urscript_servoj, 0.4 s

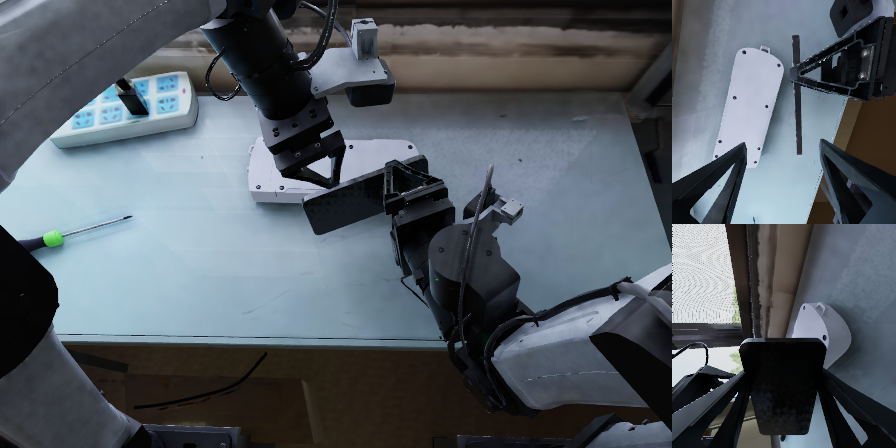R joints 37 96 10 71 17 89, 312 -60 88, 92 31 -25, -21 -17 -96, 71. L joints -24 110 98 -74 17 47, 325 32 152, -6 -30 -95, -94 -30 16, 79. Camera 50 -12 557, 42 5 -91, 3 -100 -5
servoj([0.6394, 1.6746, 0.1774, 1.2350, 0.3034, 1.5586]) # right
rq_move(71) # right
servoj([-0.4116, 1.9161, 1.7121, -1.2983, 0.3050, 0.8159]) # left
rq_move(49) # left

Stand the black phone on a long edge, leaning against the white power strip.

servoj([0.7196, 1.7737, 0.2384, 1.3564, 0.4133, 1.6185]) # right
rq_move(87) # right
servoj([-0.4196, 1.8806, 1.7319, -1.3341, 0.3121, 0.8082]) # left
rq_move(106) # left
